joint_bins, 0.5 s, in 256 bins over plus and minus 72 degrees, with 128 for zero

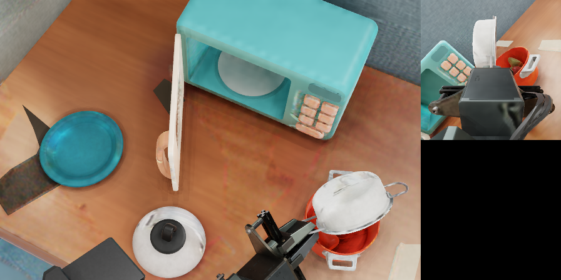R joints -18 18 63 -3 -72 41, 308 -92 69, 95 -26 -18, -31 -70 -64, 2. Camera 82 -108 768, 36 20 -91, 49 -87 0

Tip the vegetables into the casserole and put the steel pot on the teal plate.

127 110 135 117 128 92 0
